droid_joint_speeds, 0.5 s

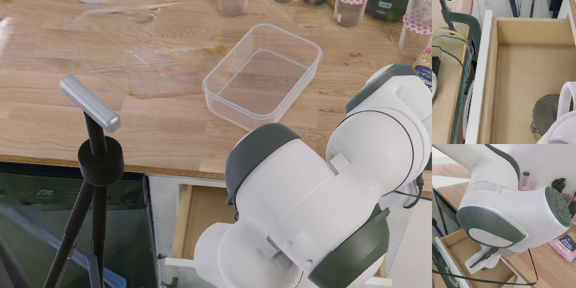R joints -16 -28 -32 -153 7 108 -92, 238 -159 80, -3 49 -87, 100 4 -1, 10. Camera -571 47 1235, 63 5 -78, 7 -100 0

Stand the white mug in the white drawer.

[0.03, 0.20, -0.20, -0.21, 0.11, 0.43, -0.10, 1.00]
